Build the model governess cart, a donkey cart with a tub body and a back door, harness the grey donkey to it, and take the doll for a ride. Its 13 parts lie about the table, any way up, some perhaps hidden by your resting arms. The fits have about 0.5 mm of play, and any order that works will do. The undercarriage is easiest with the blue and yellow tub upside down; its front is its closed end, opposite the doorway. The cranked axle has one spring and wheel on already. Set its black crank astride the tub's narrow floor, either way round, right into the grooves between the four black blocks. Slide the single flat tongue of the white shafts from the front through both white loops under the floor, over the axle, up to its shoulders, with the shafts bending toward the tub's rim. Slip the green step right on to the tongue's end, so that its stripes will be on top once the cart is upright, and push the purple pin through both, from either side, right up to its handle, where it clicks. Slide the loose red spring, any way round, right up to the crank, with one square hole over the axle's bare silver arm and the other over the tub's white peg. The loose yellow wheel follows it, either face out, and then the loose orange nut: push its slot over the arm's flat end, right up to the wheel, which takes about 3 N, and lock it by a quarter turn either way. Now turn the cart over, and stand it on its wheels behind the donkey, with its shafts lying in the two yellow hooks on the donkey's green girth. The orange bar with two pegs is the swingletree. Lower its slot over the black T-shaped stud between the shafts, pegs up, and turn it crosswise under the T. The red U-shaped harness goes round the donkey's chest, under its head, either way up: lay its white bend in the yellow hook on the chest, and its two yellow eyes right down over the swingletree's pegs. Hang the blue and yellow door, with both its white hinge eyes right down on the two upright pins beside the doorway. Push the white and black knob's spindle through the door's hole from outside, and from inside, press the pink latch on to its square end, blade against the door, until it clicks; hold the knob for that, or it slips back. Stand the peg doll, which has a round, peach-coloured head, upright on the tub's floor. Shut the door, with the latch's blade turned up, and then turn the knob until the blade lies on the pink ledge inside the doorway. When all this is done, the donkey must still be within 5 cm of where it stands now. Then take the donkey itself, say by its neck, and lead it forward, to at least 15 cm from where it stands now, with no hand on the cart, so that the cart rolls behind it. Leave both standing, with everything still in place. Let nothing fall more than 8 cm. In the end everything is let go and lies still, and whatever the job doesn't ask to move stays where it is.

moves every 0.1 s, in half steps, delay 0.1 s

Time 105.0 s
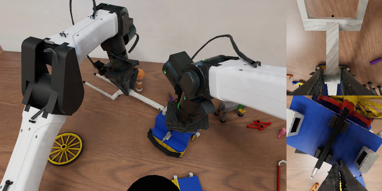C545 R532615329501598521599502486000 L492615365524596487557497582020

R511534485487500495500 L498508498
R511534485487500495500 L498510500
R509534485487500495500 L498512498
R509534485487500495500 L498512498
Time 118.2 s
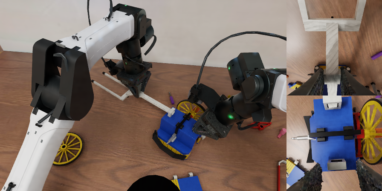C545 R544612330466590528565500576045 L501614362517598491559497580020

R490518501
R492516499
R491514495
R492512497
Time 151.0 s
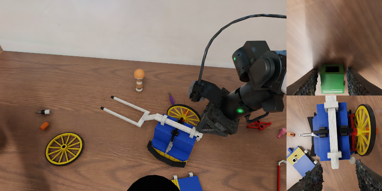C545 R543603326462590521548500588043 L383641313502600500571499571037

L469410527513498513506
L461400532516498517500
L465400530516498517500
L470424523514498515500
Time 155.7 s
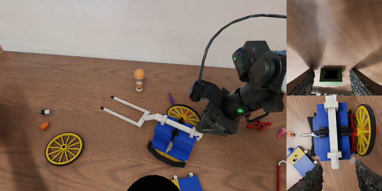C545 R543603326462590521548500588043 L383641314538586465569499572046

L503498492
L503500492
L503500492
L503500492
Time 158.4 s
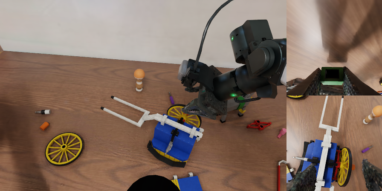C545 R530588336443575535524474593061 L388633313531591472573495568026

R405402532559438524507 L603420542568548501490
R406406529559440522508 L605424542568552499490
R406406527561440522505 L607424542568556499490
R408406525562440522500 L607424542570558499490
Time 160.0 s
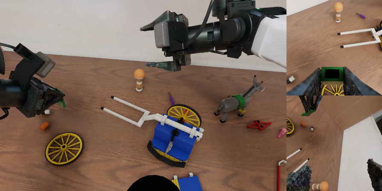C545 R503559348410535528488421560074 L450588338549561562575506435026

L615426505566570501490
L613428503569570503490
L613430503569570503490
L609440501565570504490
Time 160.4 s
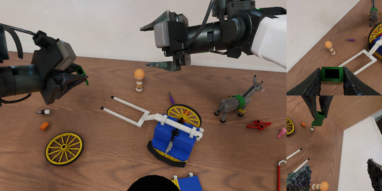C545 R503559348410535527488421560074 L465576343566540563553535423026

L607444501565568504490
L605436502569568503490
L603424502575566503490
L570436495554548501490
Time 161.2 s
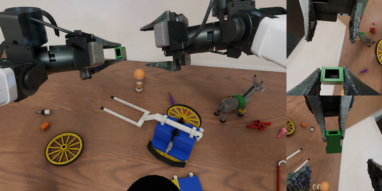C545 R503559348410535527488421561074 L490564347592513537514577438026

L507474493510508499490
L505478493508506499490
L504488496504504500490
L502494498
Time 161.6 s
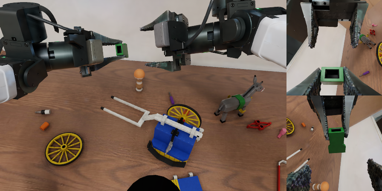C545 R503559348410535527488421561074 L490561347593511534513579440026

L502496500
hold
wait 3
R483508508500502498500
R465514514
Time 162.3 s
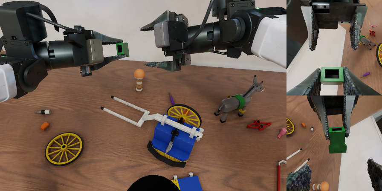C545 R503559348410535527488421560074 L491560346594511533512580441026

R469516513
R473520515496508496500
R478516518498510496500
R480516516498508496500
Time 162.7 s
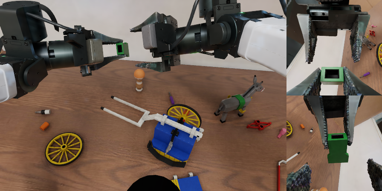C545 R498561350410534526487421560074 L491560346594511533512580441026

R483520516496508496500
R487516515498506498500
R487512513498506498500
R489510511
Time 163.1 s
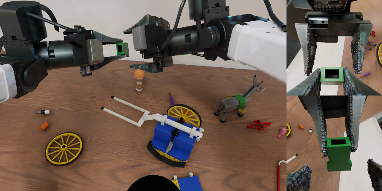C545 R493563351410535527488421560074 L491560346594511533512580441026

R489510513
R489508513
R491508511
R495508511
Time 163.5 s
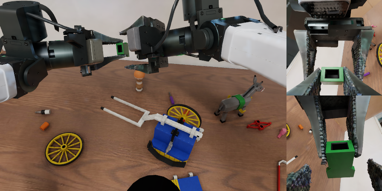C545 R491564352410535527488422561074 L491560346594511533512580441026

R499504510
R501504508
R503502508
R503502506
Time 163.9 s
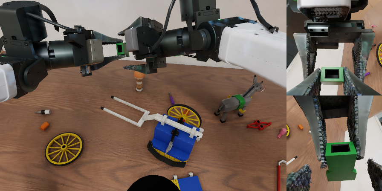C545 R490564352411536527488422562074 L491560346594511533512580441026

R503502506502504498460
R503502506502504498460
R502502504502502500466
R502502502500500500484
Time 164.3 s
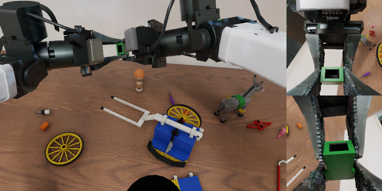C545 R490564353411536529488422561034 L491560346594511533512580441026

R502502500500500500485
R502502500500500500486
R502502500500500500486
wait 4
L494500503
L489500507
L489500507500500498522
L492500505498500498522
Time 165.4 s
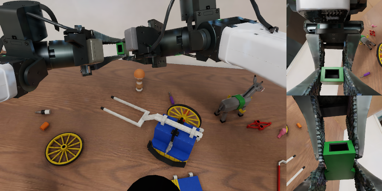C545 R490564353411536529488421561034 L491560347594511533512580441029

R500504498 L492502503498500498515
R500504498 L492502501
R500504498 L492502501
R500504498 L492502501
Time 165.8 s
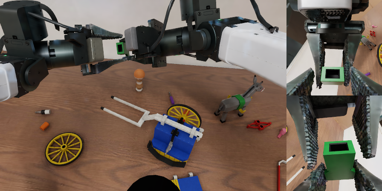C545 R490564353411536529488421561034 L491560347594510533512579440047

R500504498 L492502501
R500504498 L496502500
R500504498
R500502498
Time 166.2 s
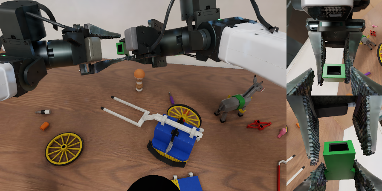C545 R490564353411536529488421561034 L490560347594510533513579440047

R513502493491508495490 L487502493
R527502487483516492490 L475502490
R558496476468538481490 L445500477498500502500
R585490465457556472490 L416496466498498502500
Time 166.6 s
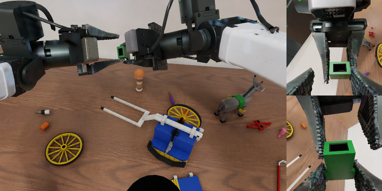C545 R492567351413542528487428568034 L488561346594510531512577438047

R601480464458570466490 L437496470480492498500
R606462473466576463490 L485504467459498490500
R608452479474580460490 L518520478434494486500
R611452481478580458490 L525530489416486484500
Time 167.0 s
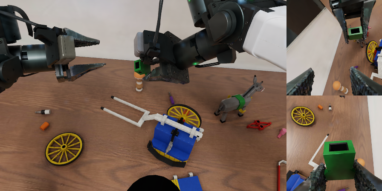C545 R506572340436570532498457590034 L478563344593515534517564425047

R615458480483582455490 L530532495408480485500
R614464478489580453490 L530530503406476487500
R612466477497576450490 L531532507404472489500
R612466475503572449490 L529538511403468492500
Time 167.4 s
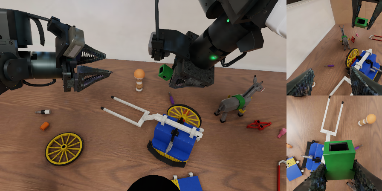C545 R520571334465588533519472594034 L481569342592523532526525407047

R606480477503562451490 L529542511403466494495
R602492478503556453490 L527544511403462496495
R593522481498544460490 L527542509405460499500
R584552479490536465490 L527542509406458501500
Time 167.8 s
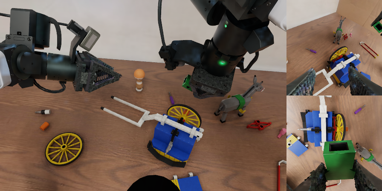C545 R537574327503596529540473587034 L486577343588538529541469415043

R574590476477522474490 L527542509410456505500
R564606479474514482490 L527544509412454507500
R555616484471508487490 L525544510415452511500
R547622483467502489490 L525544510417450514500
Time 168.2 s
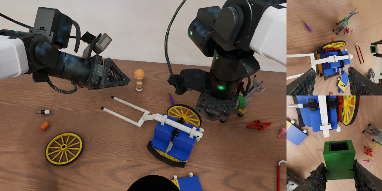C545 R547591323517598513547480586034 L491584343581554522557435450043

R542628482463498490490 L525544510421448518495
R542630480461496492490 L525544508424446520495
R527582487476496496490 L523546506428444523500
R516536494488496499490 L523546506430442527500
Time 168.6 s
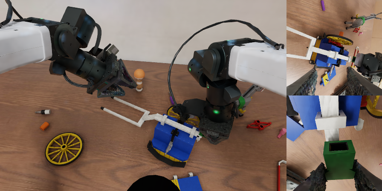C545 R553610320523597494547494588034 L494590343573567515568427491038

R506514495494496499490 L523546506435440531500
R506514495 L523546506439440532500
R508514495 L521546506443438536500
R508514495 L521548506448438539500
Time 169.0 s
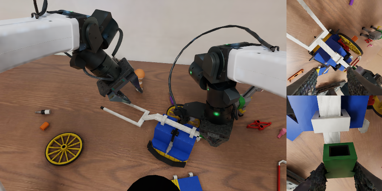C545 R554613319522597491546497589034 L499598344558582503574446541038

R506514495 L519548506452436543500
R506514495 L519548504456436547500
R506514495 L519548504461436550500
R506514495 L519546504467436552500
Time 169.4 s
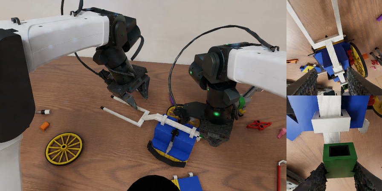C545 R554613320522597491546497589034 L503606344540591492564478574038

R506514495 L511534505482454538500
R506514495 L500520504494472525500
R506514495 L494506501500486516500
R506514495 L496502496501494512500
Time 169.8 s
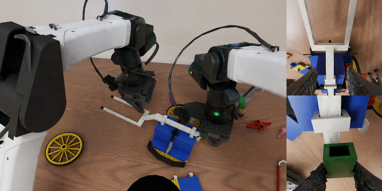C545 R554613320522597491546497589034 L505610345528595488549496587038

R506514495 L497504494501500510500
R506512495 L497506494501502510500
R506514495 L499506494501502508500
R506514495 L500504496
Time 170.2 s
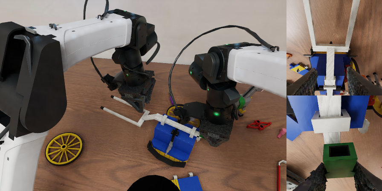C545 R554613320522597491546497589034 L505610345525596489546498589038

R506512495
R506512495
R506512495
R506514495
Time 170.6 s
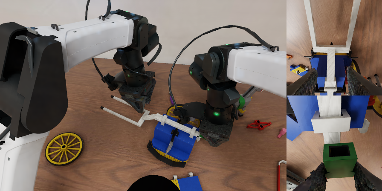C545 R554613320522597491546497589034 L505610345523597490546498589038

R506512495
R506512495 L509514493500502498500
R506512495 L519528488
R506512495 L515528484
R506512495 L508532483
R506512495 L505532487496500500500
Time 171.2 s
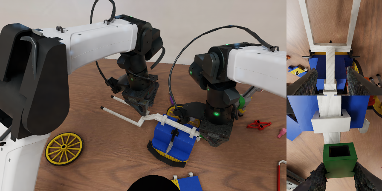C545 R554613320522597491546497589034 L507613344523597490548497588038

R506512495 L501528490
R506512495 L501530488
R506512495 L501530490
R506512495 L501532490
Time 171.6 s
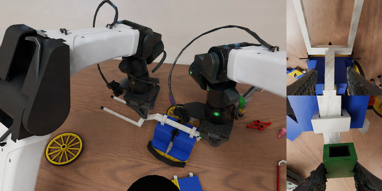C545 R554613320522597491546497589034 L508616344523597491548497588038

R506512495 L501528490
R506512495 L501528490
R506512495 L499530490
R506512495 L499526490
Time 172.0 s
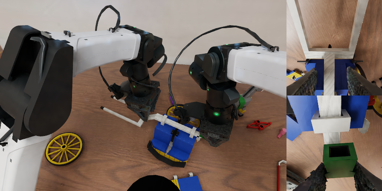C545 R554613320522597491546497589034 L509618343523597491548497588038

R506512495 L499524490
R506512495 L499518490
R506512495 L497516490
R506512495 L497514490
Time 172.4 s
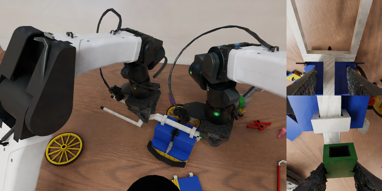C545 R554613320522597491546497589034 L509620343523597490548497588038

R506512495 L497514492
R506512495 L497512492496500500462
R506512495 L497510494496500500462
R506512495 L500506496498500498486
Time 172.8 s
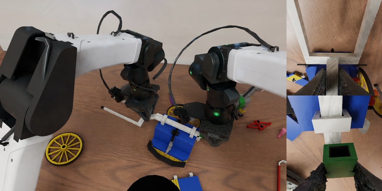C545 R554613319522597491546498589034 L508621343523597489548498588014

R506512495 L500506496498500500487
R506512495 L498506496498500500487
R506512495 L498506498
R506512495 L498506498
R506512495 L498506496
R506512495 L498506498
R506512495 L498506498
R506512495 L498504498
R506512495 L498506498
R506512495 L498506498
R506512495 L494502501
R506512495 L490500505500498500490
R506512495 L487496507
R506512495 L487496507500498502490
R506512495 L490496505
R506512495 L491496507
R506512495 L491496507
R506510495 L493496507
R506510495 L493496507
R506510495 L493496507
R506510495 L493496509
R506510495 L493496507
R506510495 L493496507
R506510495 L495496507
R506510495 L495496507
R506510495 L495496507
R506510495 L495496507
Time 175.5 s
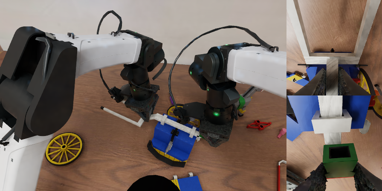C545 R554614320522597491546498589034 L508621342522597489548499588014

R506510495 L497496506
R506510495 L501496506
R508510495 L503496506
R506508495 L504496504
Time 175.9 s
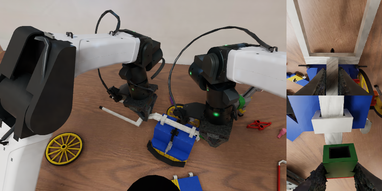C545 R554614319522597491546498589034 L507621343522597489548499588014

R506508497 L504498502
R506508497 L504498502
R506508497
R506508497
R506508497
R506508497
R511502493
R517496490500500496490
R515498488495500486490
R509500489490500477490
R506494497489502469490
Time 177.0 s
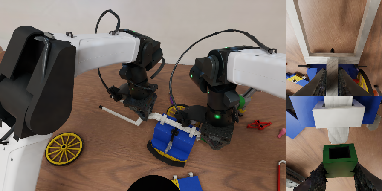C545 R555615318523597488546500589034 L507621343522597489548499588014

R501490510493504467490
R500480524504504476490
R501480526511504485490
R502484522511502489490
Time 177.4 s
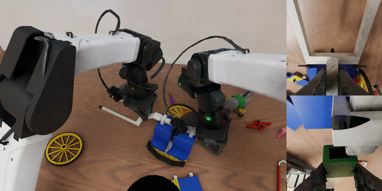C545 R555617315535591476547505588034 L507621343522597489548499588014

R504486520509502491490
R504486520509500493490
R504486518509500493490
R502486516508500495490
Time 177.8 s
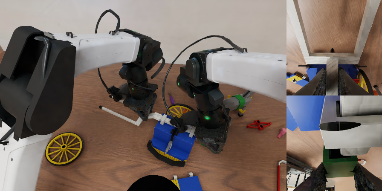C545 R556616316538590477548502588034 L507621343522597489548499588014

R499488512506500497490
R499492506
R498496500
hold
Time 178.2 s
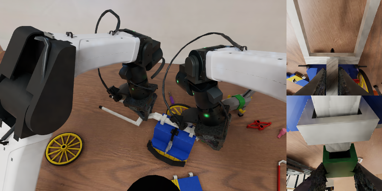C545 R556615318540590480548499588034 L507621343522597489548499588014

hold
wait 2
R494498503
R488498505500498502490
R488500505
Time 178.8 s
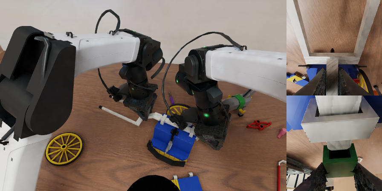C545 R555614318540590480547498588034 L507621343522597489548499588014

R492504503
R498506498
R498504498
R498504498
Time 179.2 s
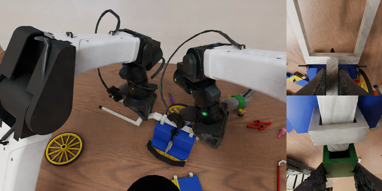C545 R555614318540590481547498588034 L507621343522597489548499588014

R498504498
R498504498
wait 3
R494502501
R490502505498498500490
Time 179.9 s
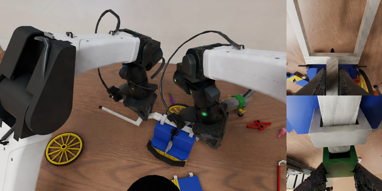C545 R554614318540590480547499588034 L507621343522597489548499588014

R490500505
R494500503
hold
hold
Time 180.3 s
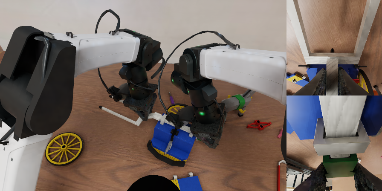C545 R553615319540589480546499589034 L507621343522597489548499588014

hold
R496498500500500500507 L500498500502500500507
R494498503
R490500505500500502500
R488500505
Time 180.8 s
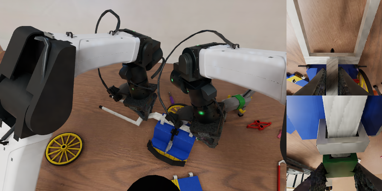C545 R553614319540589480546499589034 L507621343522597490548499588014

R486502503
R484502504500502504500
R486500503
R488500503
